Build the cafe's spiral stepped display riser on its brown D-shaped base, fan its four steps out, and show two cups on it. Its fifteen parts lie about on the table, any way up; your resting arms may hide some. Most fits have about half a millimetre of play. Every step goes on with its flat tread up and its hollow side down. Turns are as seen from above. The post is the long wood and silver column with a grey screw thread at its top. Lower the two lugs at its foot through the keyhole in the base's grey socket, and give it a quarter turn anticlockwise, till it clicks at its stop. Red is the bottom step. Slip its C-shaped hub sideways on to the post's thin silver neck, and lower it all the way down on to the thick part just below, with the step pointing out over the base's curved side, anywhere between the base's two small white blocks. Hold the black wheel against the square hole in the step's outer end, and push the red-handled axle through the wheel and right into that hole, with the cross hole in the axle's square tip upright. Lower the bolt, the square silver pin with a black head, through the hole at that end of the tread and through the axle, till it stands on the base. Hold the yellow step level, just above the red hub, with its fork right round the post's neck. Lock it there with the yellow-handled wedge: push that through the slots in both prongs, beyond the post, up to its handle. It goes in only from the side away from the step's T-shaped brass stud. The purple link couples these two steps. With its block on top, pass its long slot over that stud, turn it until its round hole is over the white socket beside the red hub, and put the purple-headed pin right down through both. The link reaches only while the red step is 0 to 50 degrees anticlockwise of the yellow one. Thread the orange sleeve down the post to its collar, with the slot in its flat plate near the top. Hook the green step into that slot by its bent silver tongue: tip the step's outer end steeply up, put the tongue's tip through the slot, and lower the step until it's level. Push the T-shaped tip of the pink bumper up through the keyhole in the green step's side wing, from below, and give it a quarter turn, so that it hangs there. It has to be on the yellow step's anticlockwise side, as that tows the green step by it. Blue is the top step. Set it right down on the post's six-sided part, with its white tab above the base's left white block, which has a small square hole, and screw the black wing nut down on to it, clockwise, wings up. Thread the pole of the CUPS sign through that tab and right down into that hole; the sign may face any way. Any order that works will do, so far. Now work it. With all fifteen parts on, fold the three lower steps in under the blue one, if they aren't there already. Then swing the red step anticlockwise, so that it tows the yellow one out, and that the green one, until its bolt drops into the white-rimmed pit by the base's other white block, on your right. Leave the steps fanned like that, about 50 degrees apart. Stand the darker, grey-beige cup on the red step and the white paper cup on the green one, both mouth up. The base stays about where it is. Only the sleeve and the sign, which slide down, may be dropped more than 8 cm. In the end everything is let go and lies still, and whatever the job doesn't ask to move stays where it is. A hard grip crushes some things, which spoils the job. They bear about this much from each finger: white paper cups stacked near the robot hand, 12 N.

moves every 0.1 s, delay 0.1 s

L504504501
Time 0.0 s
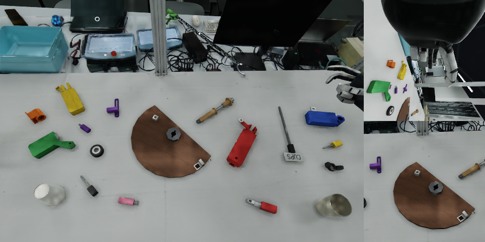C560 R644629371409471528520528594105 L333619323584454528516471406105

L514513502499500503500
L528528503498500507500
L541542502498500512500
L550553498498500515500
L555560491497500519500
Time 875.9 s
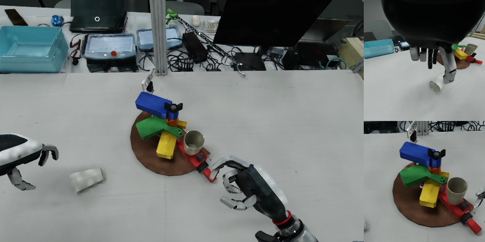C560 R534628280419443483481498598065 L403658293555578472483478404089

L493515496499490500500
L493517495499489500500
L494515496499490500500
L494515496499491499500
L494516496500490499500
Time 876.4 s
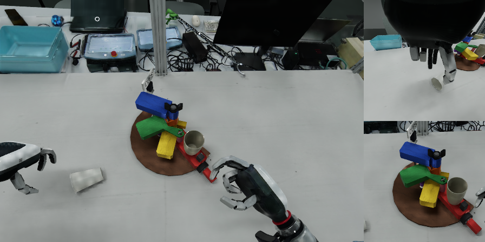C560 R534628280419443483481498598065 L400664292560577480497477403089

L494517496501489499500
L494516497501490499500
L495516497501490499500
L495517497502491499500
L496518497503490499500
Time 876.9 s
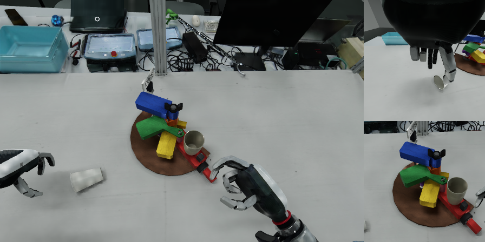C560 R534628280419443483481498598065 L398671291564576491512478403089

L495518497503491499500
L497517497503491499500
L498518498504491499500
L499518498504491498500
L498518499505491498500
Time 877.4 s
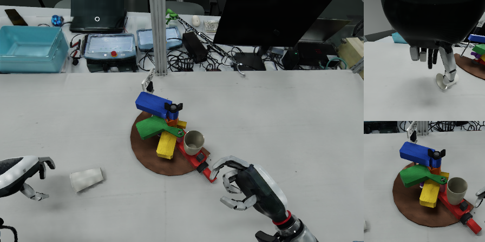C560 R534628280419443483481498598065 L398678290567574505525483405089

L498512498503495499500
L500511499504496499500
L501511500504496498500
L502514500505495498500
L501512500504496498500
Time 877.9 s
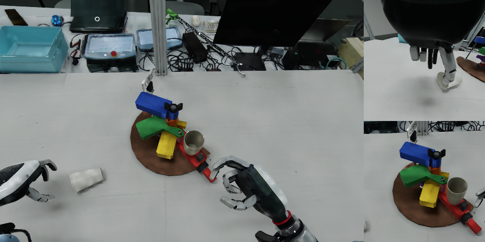C560 R534628280419443483481498598065 L398684290568571516533489406089

L501511500504496499500
L501510500504496498500
L501507500502497499500
L502505500502499499500
L502506500502499499500
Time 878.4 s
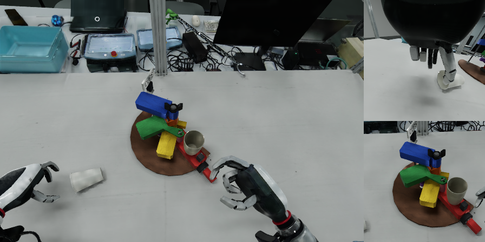C560 R534628280419443483481498598065 L398688290569568523538492408089

L502507501503499499500
L502507500503499499500
L503505500503499499500
L503505500502499499500
L502504500502499499500
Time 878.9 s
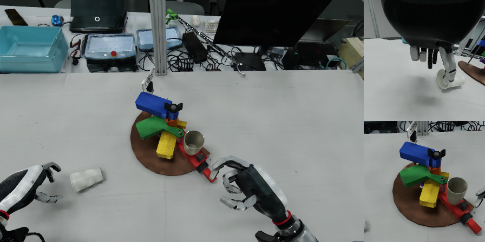C560 R534628280419443483481498598065 L400690291570566527540496408089

L501504500
L501504500502499499500
L501504500
L501503500
L501502500501500500500
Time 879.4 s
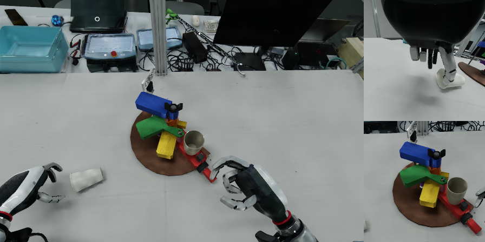C560 R534628280419443483481498598065 L400692291571564530541497409089

L501502500
L502503500502499499500
L502503500
L502503500
L501502500501500500500
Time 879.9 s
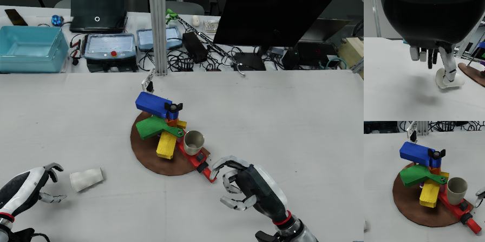C560 R534628280419443483481498598065 L401693291571563532542498409090

L501503500
L501503500502500499500
L502503500
L502503500
hold
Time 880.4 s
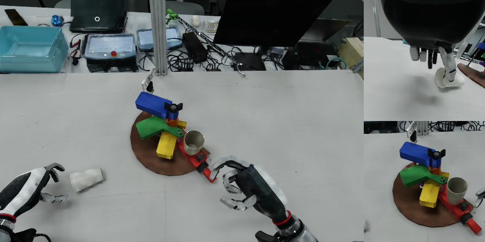C560 R534628280419443483481498598065 L402694292572561533542500409090

hold
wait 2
L503502501500500500506
L506504502500500500506
L508505503500499500506
L507505503500499500505
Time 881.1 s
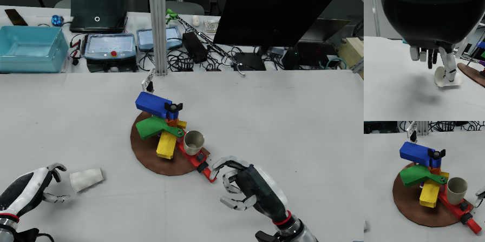C560 R534628280419443483481498598065 L403695292572561533542500409091

L505504503500499500505
L504504502
L504504502
L504504502
L504503503
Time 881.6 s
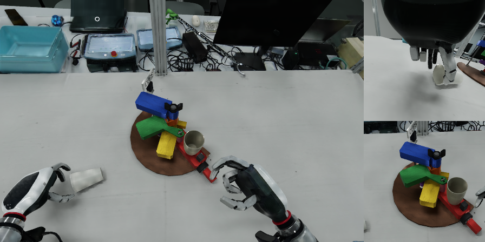C560 R534628280419443483481498598065 L406697293572561533543500410091

L503503502
L503502502
L502502501
L503502502
L502502502
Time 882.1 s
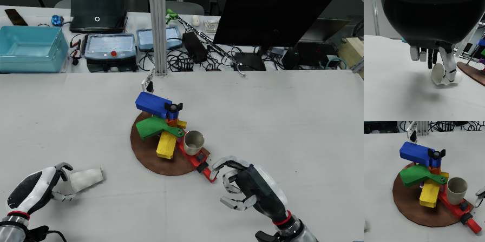C560 R534628280419443483481498598066 L407698294572561533543500410091

L502502502
L502502501
L502502501
L502502501
L501502501
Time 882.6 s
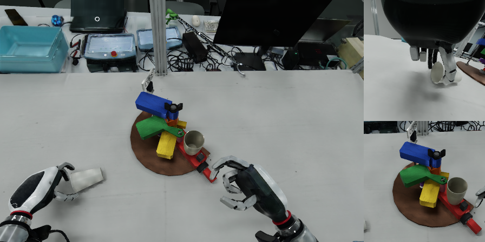C560 R534628280419443483481498598066 L408699294572561533543500410091

L502502501
L502501502
L502501502
L501502502
L501502501
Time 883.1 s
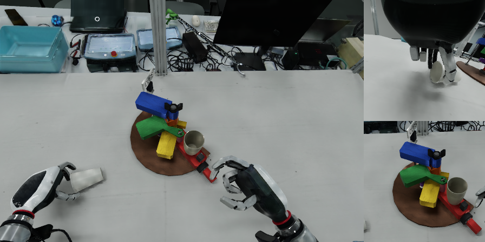C560 R534628280419443483481498598066 L409700295572561533543500410092

L501501501
hold
hold
hold
hold
L500501499500500500482
